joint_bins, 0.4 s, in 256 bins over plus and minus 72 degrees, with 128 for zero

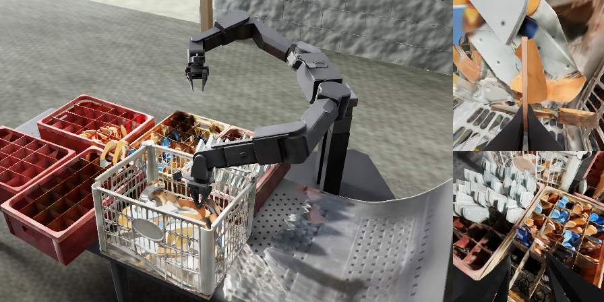R joints -108 41 113 -78 -95 54 25, 484 -109 333, 3 79 -62, 100 -4 0, 39. L joints 97 -56 -115 75 77 -3 -71, 515 464 175, 15 31 -94, -42 -84 -35, 3. Camera 540 1632 1198, -8 -82 -56, -99 10 0

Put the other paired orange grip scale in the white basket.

128 128 128 128 128 128 128 101 125 129 128 127 127 130 131 0
